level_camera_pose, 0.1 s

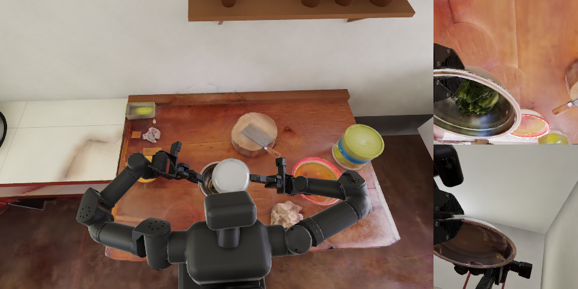R 162 1045 400, -83 -56 -5, -55 81 20, 7. L -64 1137 421, 65 76 -3, 75 -66 -2, 11. Camera 1472, 1 88 48, 100 -1 0
R541761350417444495445581520007 L484784355565576497575434498011

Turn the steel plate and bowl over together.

R540761351417444498444582513000 L484782355566575497575434498000
